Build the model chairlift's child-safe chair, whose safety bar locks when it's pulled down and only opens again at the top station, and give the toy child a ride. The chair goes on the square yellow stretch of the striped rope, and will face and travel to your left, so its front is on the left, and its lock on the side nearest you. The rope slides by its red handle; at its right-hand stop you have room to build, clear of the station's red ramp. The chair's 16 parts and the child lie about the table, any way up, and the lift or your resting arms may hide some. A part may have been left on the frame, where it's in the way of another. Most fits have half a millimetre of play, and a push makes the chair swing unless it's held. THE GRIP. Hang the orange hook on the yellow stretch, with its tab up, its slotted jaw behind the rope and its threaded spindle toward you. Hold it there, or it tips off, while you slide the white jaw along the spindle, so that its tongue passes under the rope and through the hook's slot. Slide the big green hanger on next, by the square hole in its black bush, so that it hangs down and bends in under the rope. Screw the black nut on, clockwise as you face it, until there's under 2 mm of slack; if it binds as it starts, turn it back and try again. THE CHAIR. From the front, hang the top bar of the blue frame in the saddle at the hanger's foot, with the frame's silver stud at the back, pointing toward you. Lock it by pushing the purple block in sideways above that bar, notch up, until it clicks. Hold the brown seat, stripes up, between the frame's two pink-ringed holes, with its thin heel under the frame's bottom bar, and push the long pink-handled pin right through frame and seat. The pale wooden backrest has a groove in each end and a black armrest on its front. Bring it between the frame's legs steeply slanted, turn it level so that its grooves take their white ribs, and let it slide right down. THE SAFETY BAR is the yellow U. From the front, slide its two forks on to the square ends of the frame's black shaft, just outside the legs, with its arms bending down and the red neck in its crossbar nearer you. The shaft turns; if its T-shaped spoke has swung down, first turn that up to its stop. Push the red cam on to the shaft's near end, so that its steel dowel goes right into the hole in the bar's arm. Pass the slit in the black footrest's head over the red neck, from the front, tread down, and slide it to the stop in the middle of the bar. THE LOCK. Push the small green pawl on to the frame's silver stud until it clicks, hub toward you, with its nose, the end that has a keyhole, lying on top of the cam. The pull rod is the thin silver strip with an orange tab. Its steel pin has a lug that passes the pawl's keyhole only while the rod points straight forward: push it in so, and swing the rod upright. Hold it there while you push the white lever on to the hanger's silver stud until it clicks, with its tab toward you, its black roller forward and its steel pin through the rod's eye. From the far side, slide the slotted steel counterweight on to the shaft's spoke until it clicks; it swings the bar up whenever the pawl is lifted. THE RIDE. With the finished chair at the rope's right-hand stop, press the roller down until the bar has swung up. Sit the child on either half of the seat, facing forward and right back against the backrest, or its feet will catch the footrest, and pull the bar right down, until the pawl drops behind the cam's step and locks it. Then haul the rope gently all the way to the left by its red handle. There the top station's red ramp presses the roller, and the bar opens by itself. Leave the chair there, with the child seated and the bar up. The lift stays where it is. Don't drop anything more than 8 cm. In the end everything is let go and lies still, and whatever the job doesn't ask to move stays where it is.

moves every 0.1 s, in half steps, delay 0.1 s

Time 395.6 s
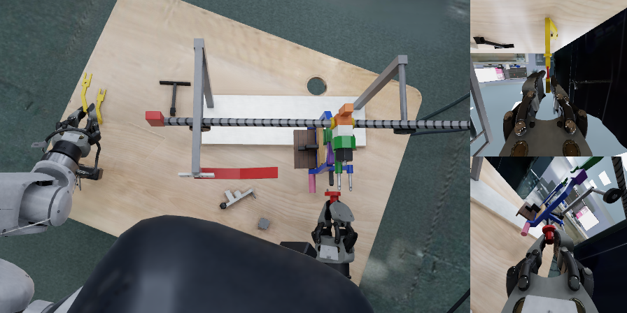C581 R549730267501499600570428498016e571682146 L420747319518549585402500520008e366647255

L501460502
L501448502
L501464504
L501486504e501486510
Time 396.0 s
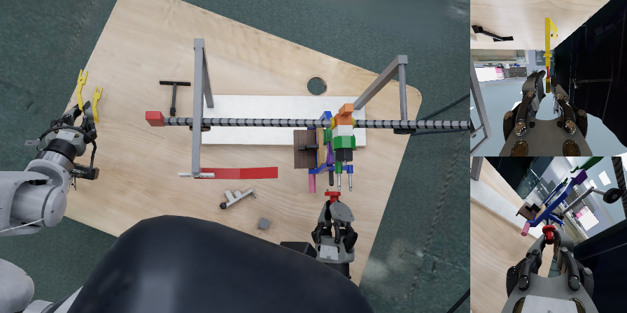C581 R549730267501499600570428498016e571682146 L420740319518550585402500520008e364643256

L501496504e503496510
L501496504
L501496504
L499498502
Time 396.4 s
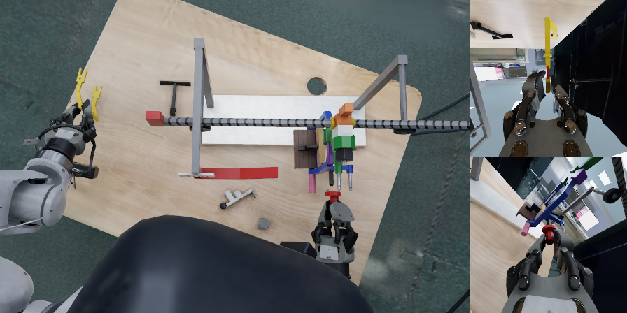C581 R549730267501499600570428498016e571682146 L420739319518549585402500520008e364641257

hold
L510496497490492494492
L521496494478486487492
L542486493467478476492
L549482491459472469492
L563478490451466463492
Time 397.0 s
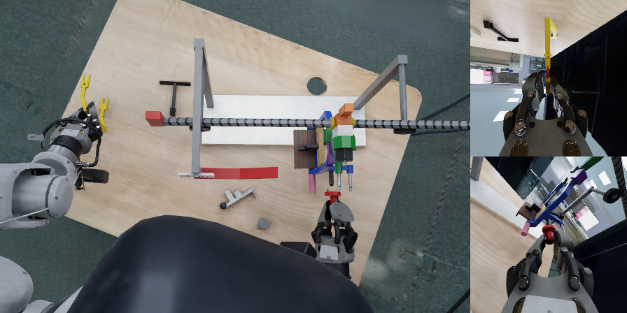C581 R549730267501499600570428498016e571682146 L425740315513568573401517502008e364639258

L567480489447464462492
L572478491448464460492
L570480492448462460492
L570484492447464462493
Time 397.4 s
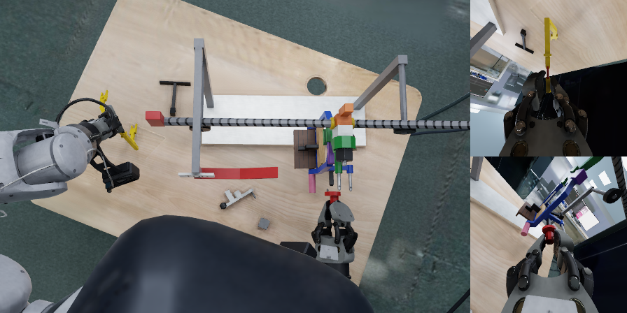C581 R549730267501499600570428498016e571682146 L439738310519588543414536464008e365637260

L570488492447464462493
L569488494447462462493
L568490492445462463493
L568492490445462463493
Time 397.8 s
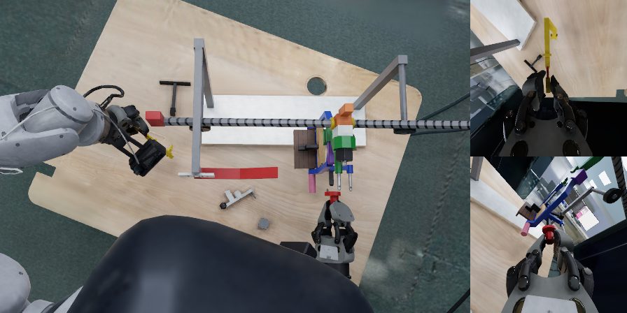C581 R549730267501499600570428498016e571682146 L453737305536593511438533429008e368642263

L568494490445462463493
L567494489444462461493
L567494489444462461493
L564498485445462463493
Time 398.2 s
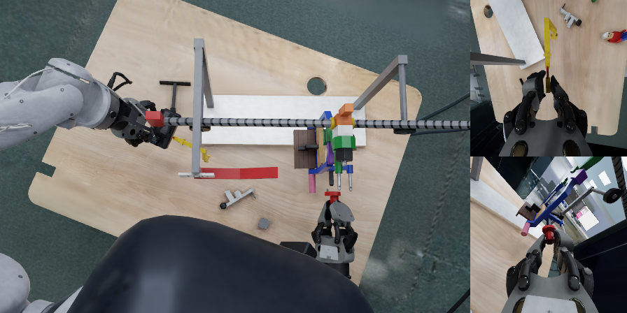C581 R549730267501499600570428498016e571682146 L467735301561578488468511406008e372650265

L564500483443462463493e525536508
L564500483443462463493e526538506
L562502484443462463493
L563500481443460463493
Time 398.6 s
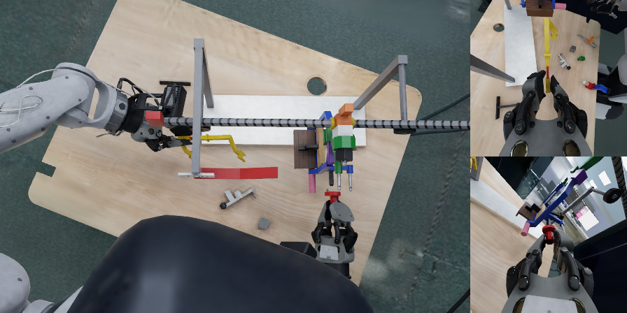C581 R549730267501499600570428498016e571682146 L482733297585550481493476403008e377658265

L562504476441462466493
L562504476441462466493
L562504477439460464493
L560506476439460466493
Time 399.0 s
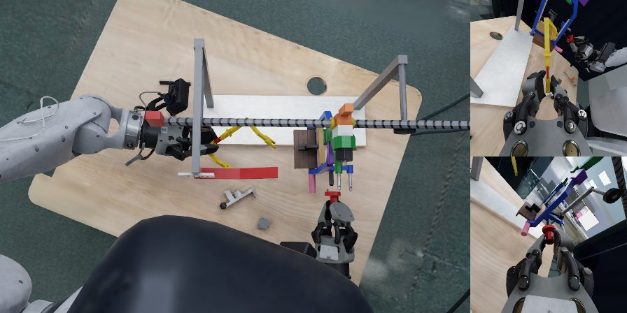C581 R549730267501499600570428498016e571682146 L495732294598519493507438422008e383669261

L562506476440460468493
L562508476439458471493
L560510476439458473493
L557512475440458476493
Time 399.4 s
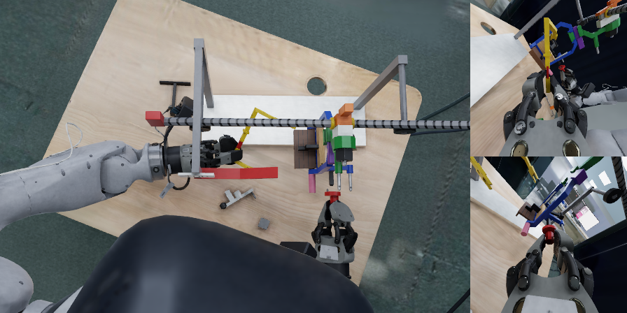C581 R549730267501499600570428498016e571682146 L507732291598499520508409458008e390680252

L556512477441458480493
L554506476450464482493
L549504481457468484493
L545502490473480491493
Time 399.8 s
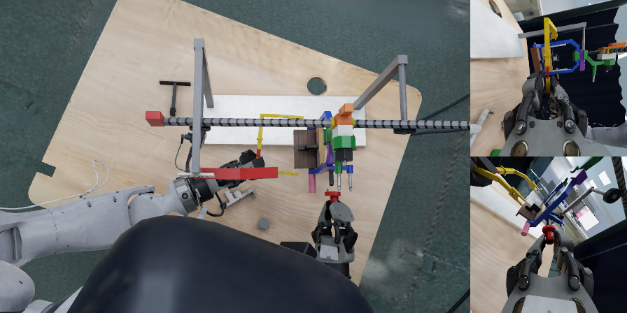C581 R549730267501499600570428498016e571682146 L517735287589500546503400496008e398688242

L544500495488492495493
L523500502
L507502504
L499502502
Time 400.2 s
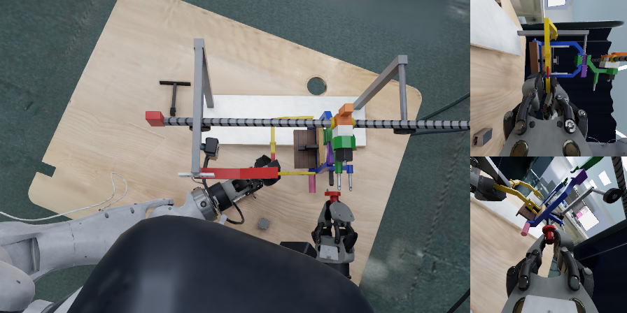C581 R549730267501499600570428498016e571682146 L523734286587500549500400501008e403690239

hold
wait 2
R499498502498498501490 L509500502
R495498505496496501490 L516500500502498501493
R496496507497496503490 L515498500
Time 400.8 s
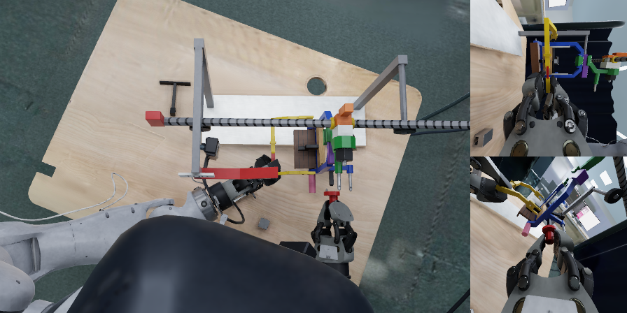C581 R549730267500500600570429500016e571681146 L524734286587501550500400500008e403691239

R496494507497496503490 L510500499
R498496507 L506502500
R501496504e493502496 L506500500
Re490502494 L506500498
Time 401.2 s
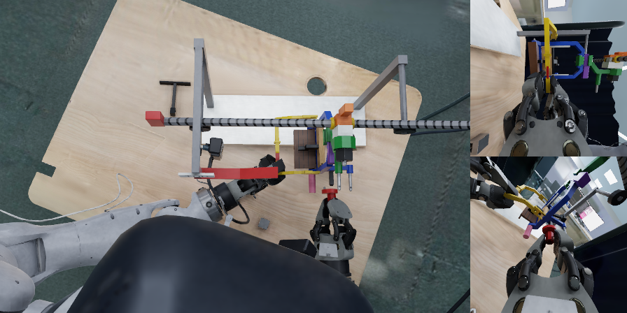C581 R548729268498502600571429503016e572681146 L525734286587501550501400500008e405691239

L508500500
L510502499
L513502501
L514502498
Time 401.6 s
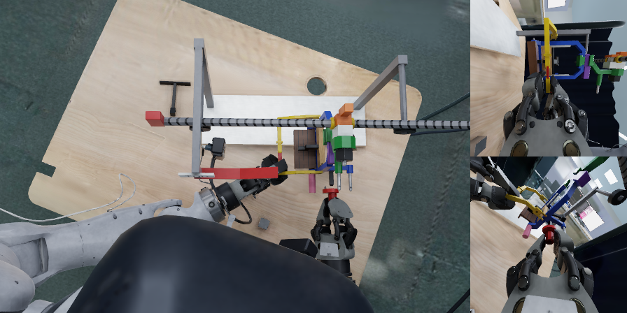C581 R548729268498502600571429502016e571681145 L527734286587501550501400500008e406692239

L514500498
L508500500
hold
hold
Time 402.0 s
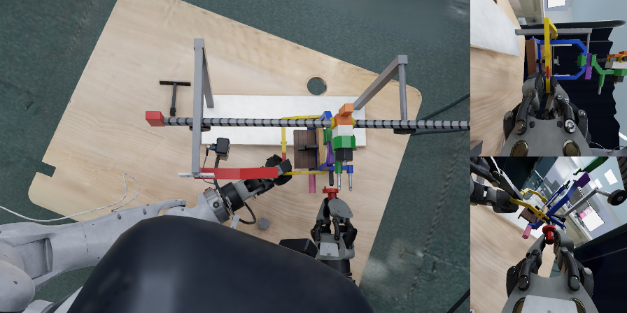C581 R548729268498502600571429502016e571681145 L529734286587501550500400500008e407692239

hold
R499500502497502503490
R500500506493504506490
R500498506497504503490
R500498506
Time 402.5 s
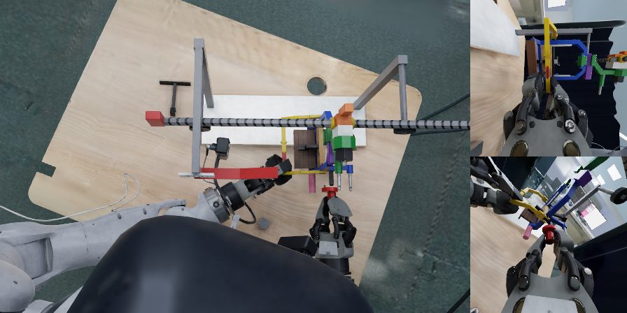C581 R548729269500504600572431503016e571681145 L529734286587501550501400500008e408692239

R500500506
R502500508
R502502506
R500502506
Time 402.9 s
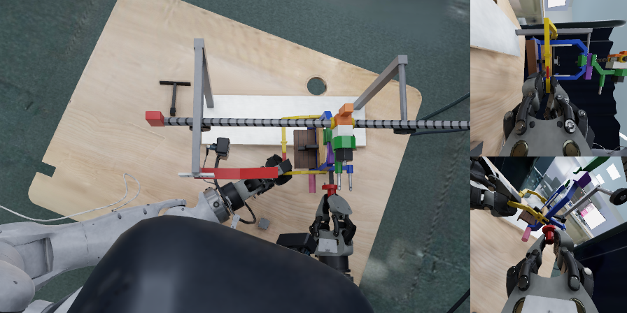C581 R548729270500504600572431502016e570682145 L529734286587501550501400500008e408692239

R500502506
R500502506
R501502504
hold
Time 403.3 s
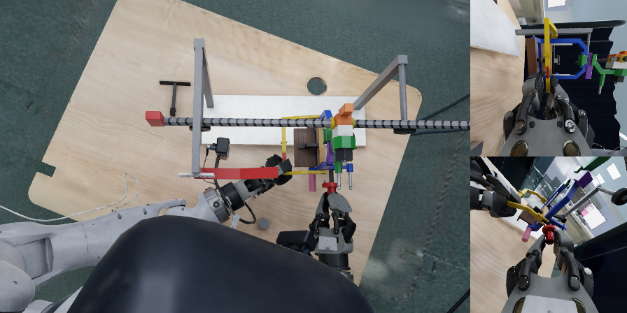C581 R548729271500504600572431503016e570682146 L529734286587501550501400500008e408692239

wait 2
R500502500504500499490
R500502500508500498490
R500502500498504501490
R501500502489506505490
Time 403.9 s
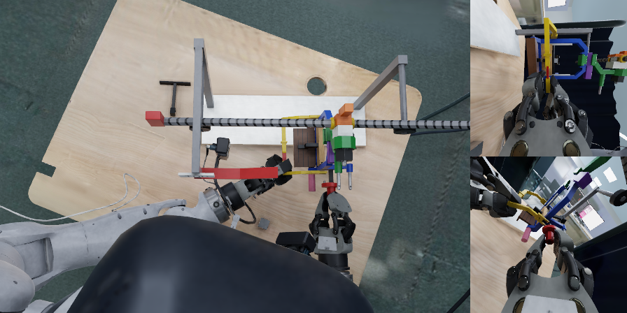C581 R548730271501503600572430501016e570683146 L529734286587501550501400500008e408692239

R498496501492496502490
R501498498497488497490
R506502498506496498490
R504502501514504505490
